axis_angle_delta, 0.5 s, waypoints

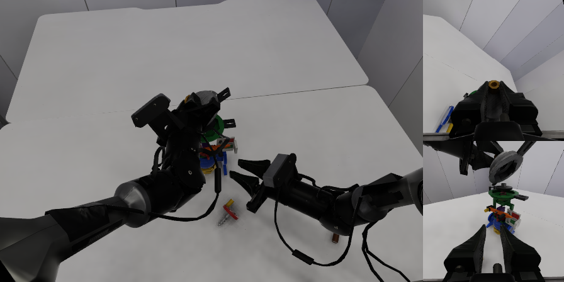R 350 -53 127, 63 75 -19, 76 -64 0, 26. L 442 43 254, 97 -13 -21, 3 -77 64, 20. Camera 14 44 688, 60 -6 -80, -10 -99 0

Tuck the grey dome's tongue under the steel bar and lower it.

right position: 0.0 0.0 0.0; rotation: -0.68 -0.30 0.67 0.1; gripper: 2.7
left position: 0.0 -0.1 -0.9; rotation: -0.67 0.69 -0.27 1.5; gripper: 0.0
